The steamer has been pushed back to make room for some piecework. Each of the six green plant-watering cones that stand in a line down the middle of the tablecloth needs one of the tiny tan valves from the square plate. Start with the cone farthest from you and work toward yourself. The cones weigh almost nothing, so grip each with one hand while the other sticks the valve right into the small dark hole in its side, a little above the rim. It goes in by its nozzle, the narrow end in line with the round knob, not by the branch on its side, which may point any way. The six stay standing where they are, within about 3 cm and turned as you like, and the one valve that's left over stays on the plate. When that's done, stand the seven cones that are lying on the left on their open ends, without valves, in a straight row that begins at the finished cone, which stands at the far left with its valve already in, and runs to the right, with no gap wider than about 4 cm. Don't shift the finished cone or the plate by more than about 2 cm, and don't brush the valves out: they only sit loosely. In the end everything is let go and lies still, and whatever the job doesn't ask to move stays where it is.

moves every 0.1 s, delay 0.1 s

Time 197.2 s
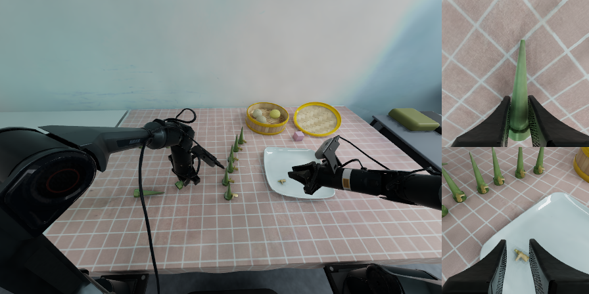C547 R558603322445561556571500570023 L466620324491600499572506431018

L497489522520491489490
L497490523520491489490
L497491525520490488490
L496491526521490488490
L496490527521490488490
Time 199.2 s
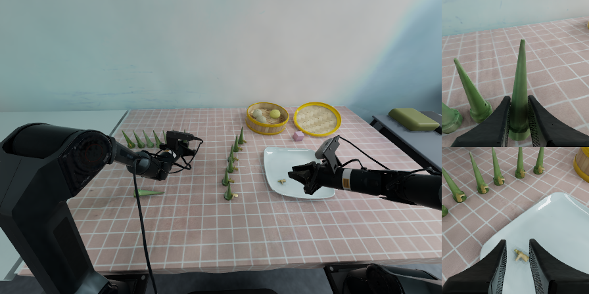C547 R558603322445561556571500570023 L461613371520535591597506477017

L495496517510497494490
L496498514507497496490
L496498512506498496490
L497498511506498496490
L497497511506498496490
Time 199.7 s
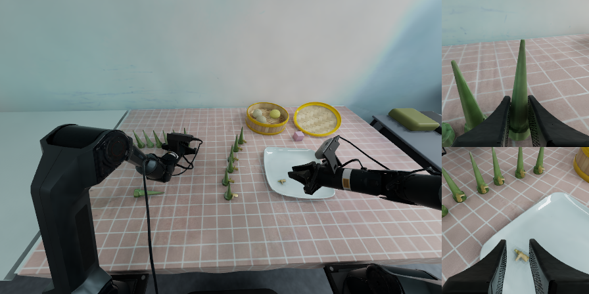C547 R558603322445561556571500570023 L461615376520524595598503479017

L497497511506498497490
L497496508505498498490
L496494506503498498490
L496494504502498498490
L496493504
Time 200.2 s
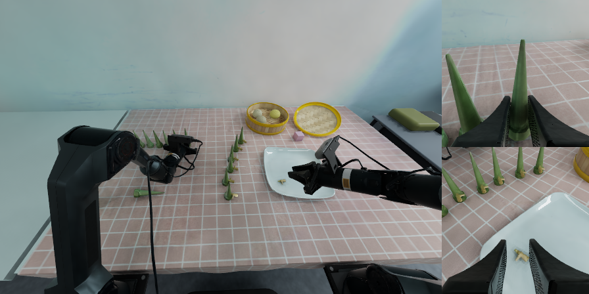C547 R558603322445561556571500570023 L461616378520520596598502479017

L496493504
L496493504
L496494504
L497496502
L498497501
L499498501
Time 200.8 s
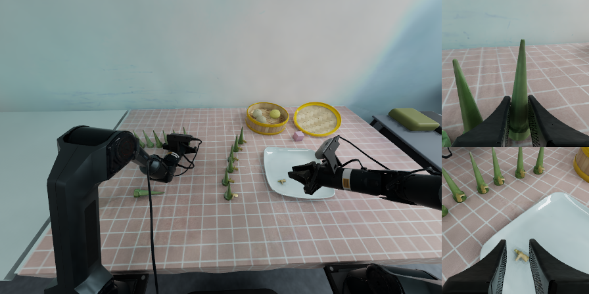C547 R558603322445561556571500570023 L460615379519519596598500481017

L500498500
L500498500
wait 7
L500503500
L500506500
L500507500
L500509500
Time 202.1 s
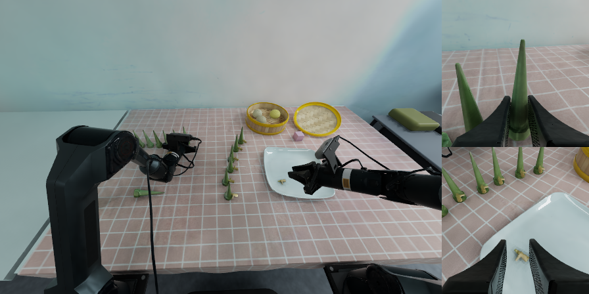C547 R558603322445561556571500570023 L460614379518518597598500481017

L500509500
L500507500
L500506500499500501514
L500505500499500501514
L500505500499500501511
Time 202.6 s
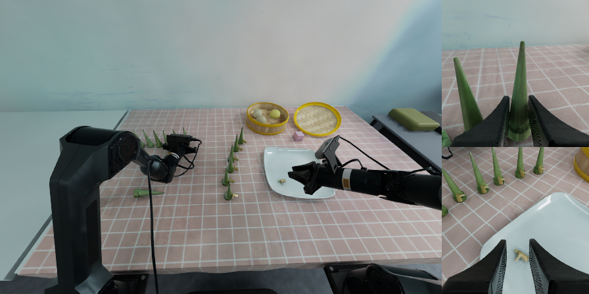C547 R558603322445561556571500570023 L460616379518518597598500481024

L500503500
L500502500
hold
hold
hold
L497497486496501503500
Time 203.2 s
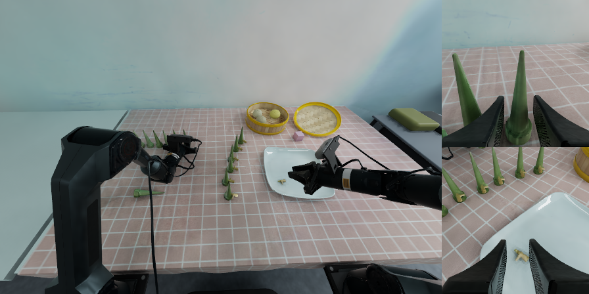C547 R558603322445561556571500570023 L460616379518518597598501481030

L494492472492501507500
L493490465490502509500
L490482459490503513500
L487476455490504516500
L485472452490505518500
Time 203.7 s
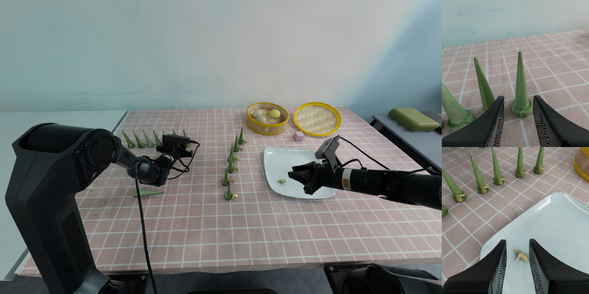C547 R558603322445561556571500570023 L457612370517528595598508480030

L486471452491507520500
L486476454492507521500
L486481456492507521500
L491491469493505515500
L491495470493505515500
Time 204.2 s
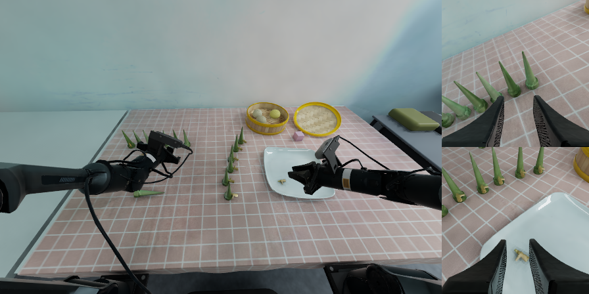C547 R558603322445561556571500570023 L450598351514542590590532471030

L489496468492506517500
L487497465491507519500
L486500464490507520500
L486504466489507520500
L486506467488507520500
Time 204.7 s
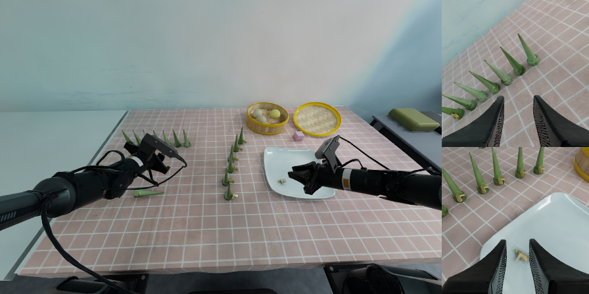C547 R558603322445561556571500570023 L446595340509553584578548461030

L486508468487508520500
L485510468485508521500
L485513471484508520500
L485513473483508519500
L486513478483509518500
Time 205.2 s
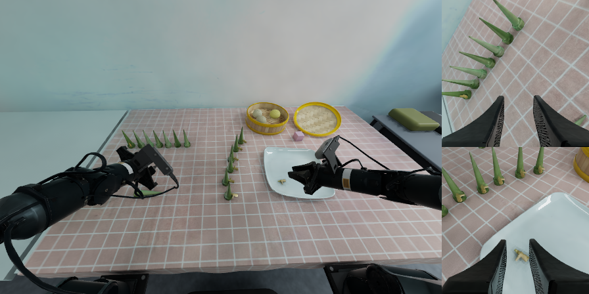C547 R558603322445561556571500570023 L440599328501570571558558443030

L487513480482508516500
L488515482481507515500
L489518483480507514500
L489520485478508514500
L491521486478509513500
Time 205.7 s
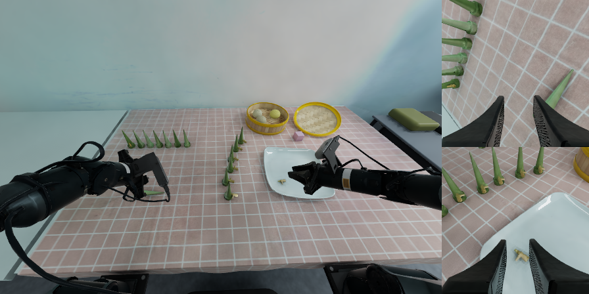C547 R558603322445561556571500570023 L435604321492585552541551424030

L492520486478510513500
L493519487478509512500
L494513490484507509500
L495511492486507508500
L496511493486507508500
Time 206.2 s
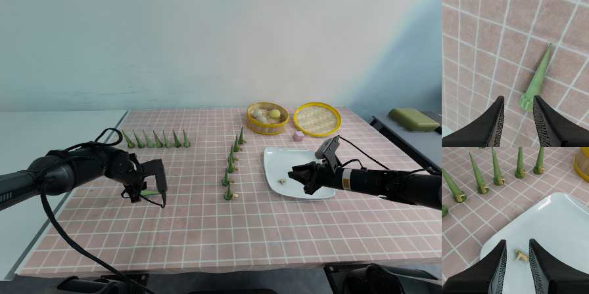C547 R558603322445561556571500570023 L433611317484594530526533409030

L496511493486507508500
L497508494489505506500
L497507494490505505500
L498508495489506506500
L498509495487507507500
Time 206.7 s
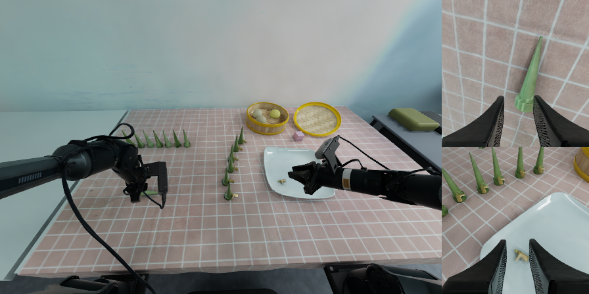C547 R558603322445561556571500570023 L432615316480596518519521404030

L498509495488507506500
L497505495491505505500
L498502496495503504500
L498501496497502503500
L498501496498502502500
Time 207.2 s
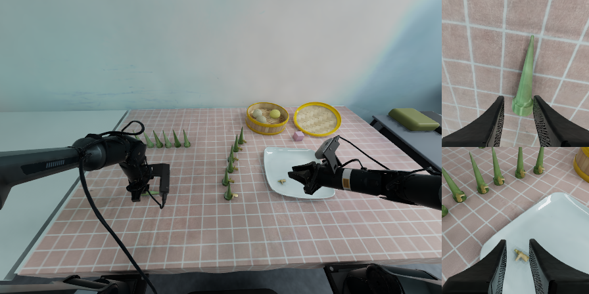C547 R558603322445561556571500570023 L432617316476597509512512402030

L498501496498501502500
L498501496498501502500
L498501496498501502500
L498501497
L499501498
hold
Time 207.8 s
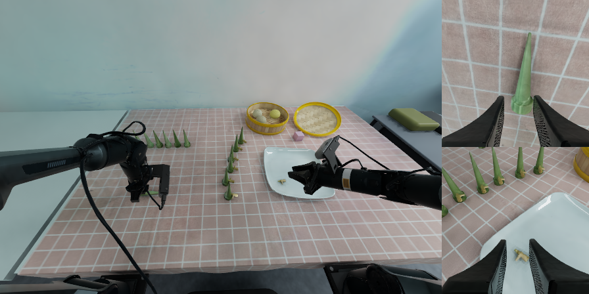C547 R558603322445561556571500570023 L432617315475596508511511401030

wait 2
L501509499496501499500
L502517498492501499500
L503521499490502498500
L503519501491501498500
L503514502495500498500
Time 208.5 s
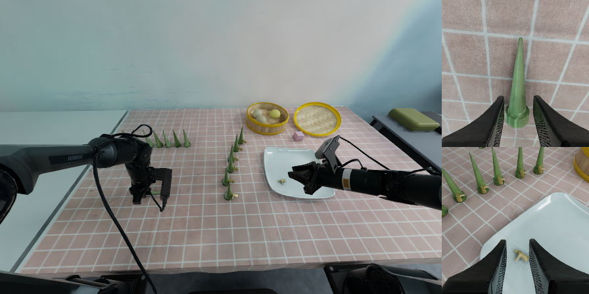C547 R558603322445561556571500570023 L432623314474597500508502400030

L502511502
L501506502
L501504503
L501502503
L501502503
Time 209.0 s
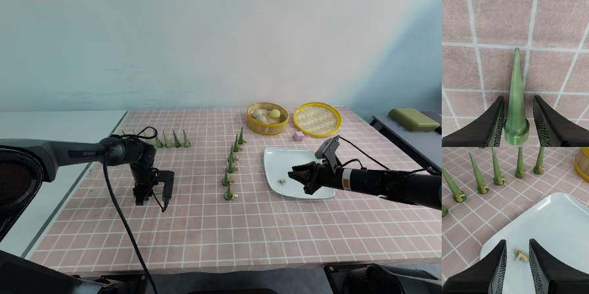C547 R558603322445561556571500570023 L432626314474596495507497400030

L501501503501499498469
L501501503501499498469
L501502502501499498484
L501501502501499499484
L501501502501499499484
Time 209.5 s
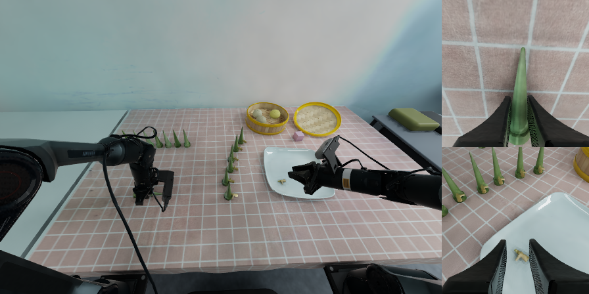C547 R558603322445561556571500570023 L432626313474597495508497400016

L501501502
L501501502
L502492503508497497490
L503483505515495495490
L505478508519492493490
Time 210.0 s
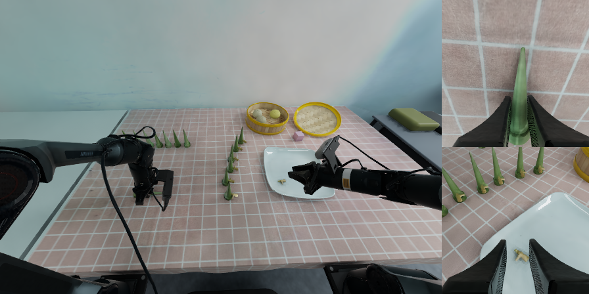C547 R558603322445561556571500570023 L433625314477597499509501400016

L506477509520491492490
L508481512519490491490
L510484515519489490490
L512488519518488489490
L514490521518488488490
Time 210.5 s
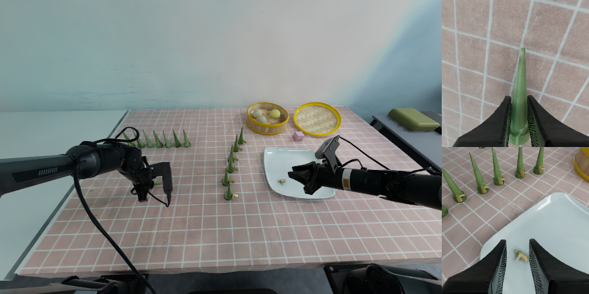C547 R558603322445561556571500570023 L436619320487596523523525406016

L515491523517488488490
L516491523517488487490
L517490524517488486490
L517491524516488486490
L518491525516489485490
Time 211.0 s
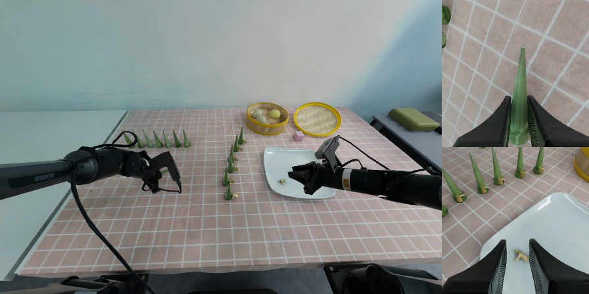C547 R558603322445561556571500570023 L442616330498589545544541420016

L519493525515489485490
L521494526514490484490
L522493527514489484490
L522493527514490483490
L522493526513491483490
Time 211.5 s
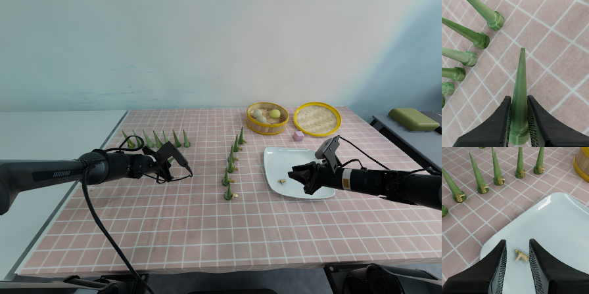C547 R558603322445561556571500570023 L448614342506577563566545439016

L523492526513492483490
L524491526513493484490
L523490528514492483490
L523488530515492483490
L523486530515492482490
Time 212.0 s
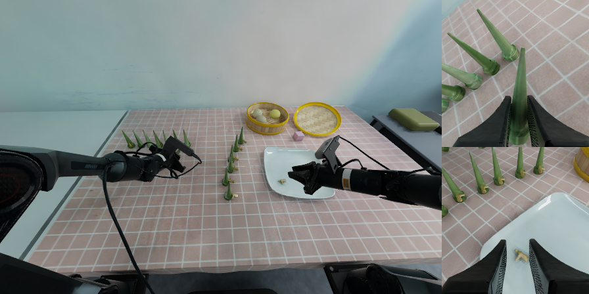C547 R558603322445561556571500570023 L455614353512563577582537456016

L524485530515493482490
L524485530515493482490
L524486530515494482490
L523486530516494482490
L523486529516494482490
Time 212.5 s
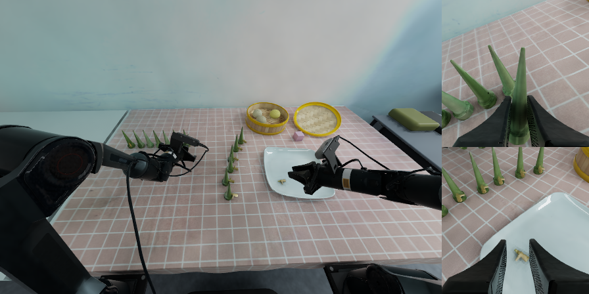C547 R558603322445561556571500570023 L462612365515544589593525472016

L518487519512497488490
L516489518511497488490
L515492517510498489490
L516493518510498488490
L514495515509498490490
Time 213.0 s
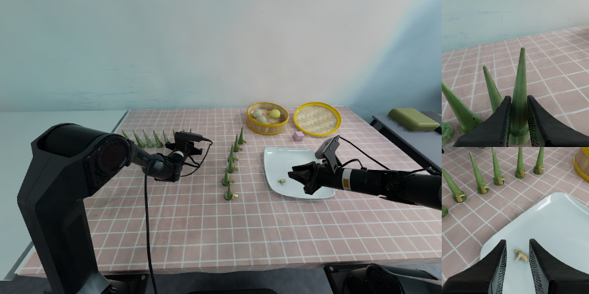C547 R558603322445561556571500570023 L466612373513528595598513482016

L512496512507499492490
L510497509506499493490
L509497508506500494490
L510496508505500494490
L510496508505500494490
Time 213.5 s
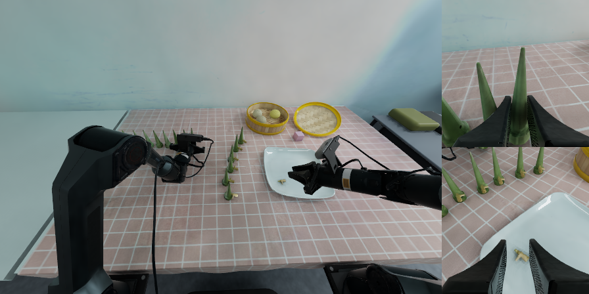C547 R558603322445561556571500570023 L468614377512520597599506487016

L510495507505500495490
L509494505504501496490
L509492503503501497490
L509491502502502498490
L509491501502502498490
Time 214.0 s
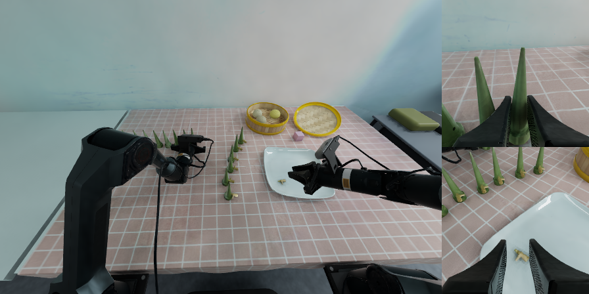C547 R558603322445561556571500570023 L468615379510516598599503489016

L509492501502502498490
L509492501502502498490
L508492501
L506494501
L503495501
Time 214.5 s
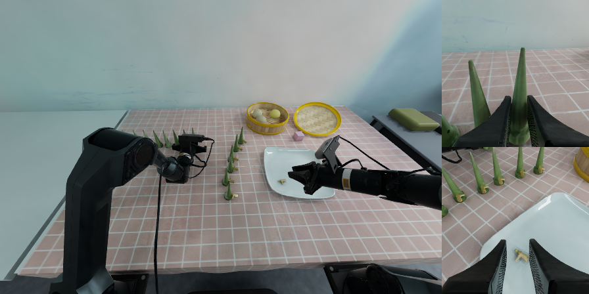C547 R558603322445561556571500570023 L469614379511515598599502488016

L502496500
L501497500
L500498500
hold
hold
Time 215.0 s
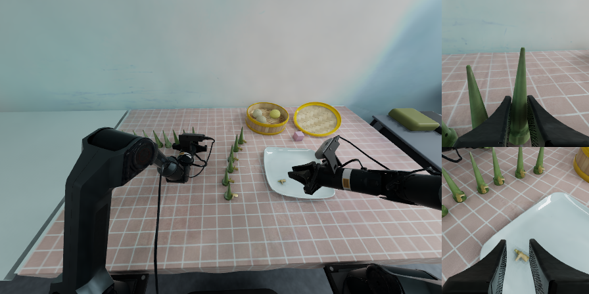C547 R558603322445561556571500570023 L470613379512514598599501488016

hold
L500501500
L500503500
L500502500
L500502500
L500503500499500500514
L500502500499500500514
L500503500499500500510
L500503500
L500502500
L500502500
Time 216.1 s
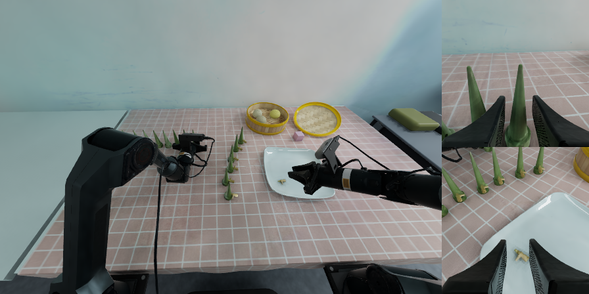C547 R558603322445561556571500570023 L470613379512514598599501488028

L500502500
hold
R500500500500500500512 L498497486497498503505
R500500500500500500512 L496491472495497505505
R500500500500500500507 L495488464493496506500
R500500500500500500513 L493483463492493507514
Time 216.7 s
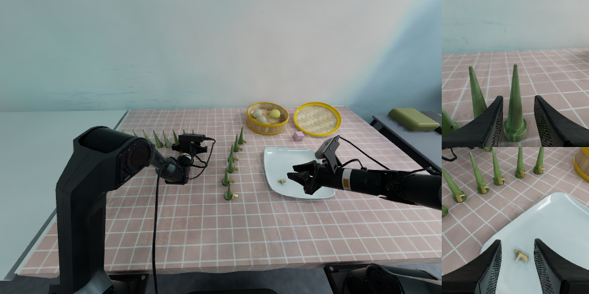C547 R558603322445561556571500570034 L470611375511517598599503489032

R500500500500500500512 L491479464492489507514
R500500500500500500506 L491481470492489506507
R500500500500500500513 L491482472492490503515
R500500500500500500512 L491484475492491501514
R500500500500500500506 L492487477492492500506
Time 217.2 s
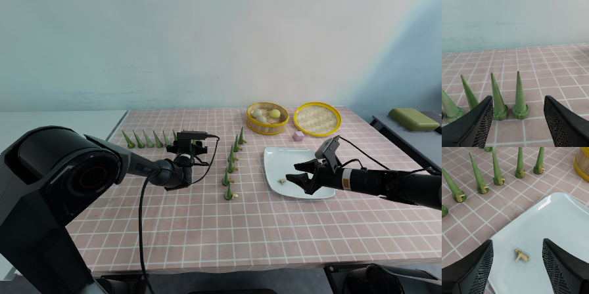C547 R558603322445561556571500570055 L469601363498526597600508499056

L493490480493493500500
L494496486495495500500
R500500500500500500512 L494498487494496499510
R500500500500500500512 L495498488494496498510
R500500500500500500507 L496497488494497498505
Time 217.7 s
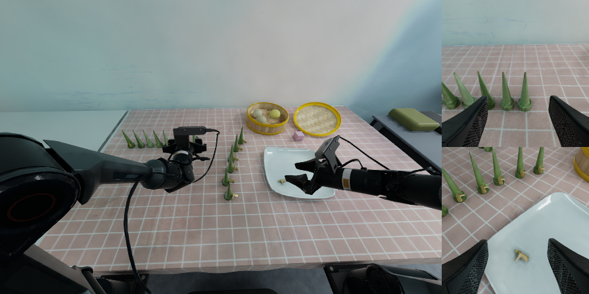C547 R558603322445561556571500570063 L467596358492532595600506506064

L496498489495497498500
L497497490495497498500
L497497490495497498500
L498497490495497497500
L499497494497498498500
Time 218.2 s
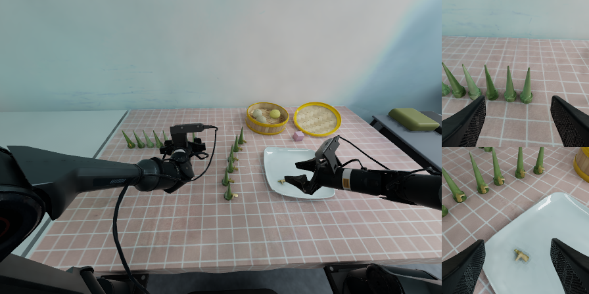C547 R558603322445561556571500570070 L466594353489539592599503511069

L499498497
L500499498
hold
hold
hold
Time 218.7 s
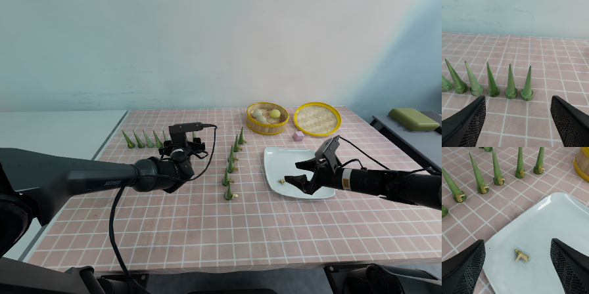C547 R558603322445561556571500570070 L466594353488540591599501512069

hold
hold
hold
hold
hold
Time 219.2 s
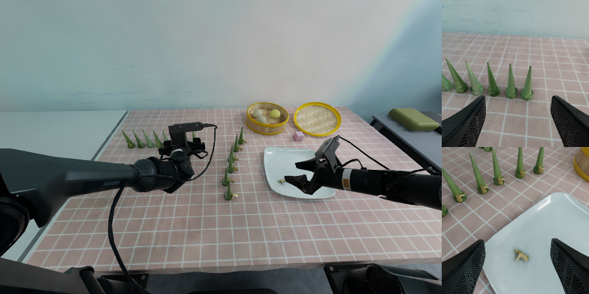C547 R558603322445561556571500570070 L466593352488540591599501512069

hold
hold
hold
hold
hold
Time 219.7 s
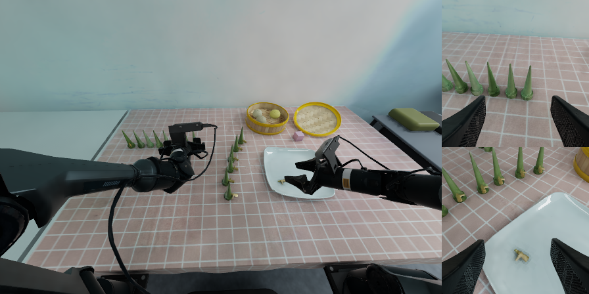C547 R558603322445561556571500570070 L466593352488540591599501512069

hold
hold
hold
hold
hold
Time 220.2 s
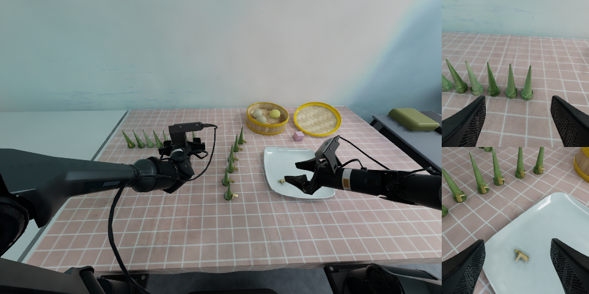C547 R558603322445561556571500570070 L466593352488540591599501512069

done
